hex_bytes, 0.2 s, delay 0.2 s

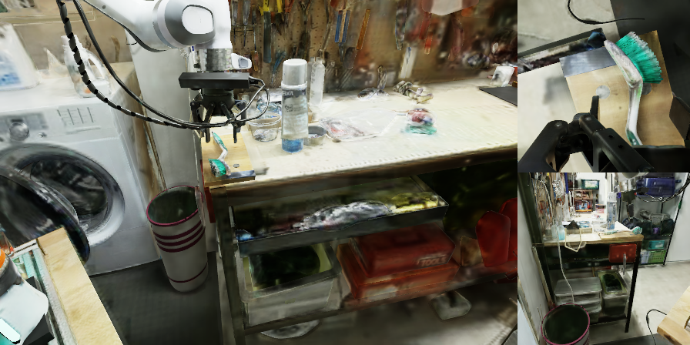R -108 335 670, -2 98 -18, -100 0 8, 66. Camera 428, -2 55 83, 100 4 0

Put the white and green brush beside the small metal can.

7D58028988048078088A9
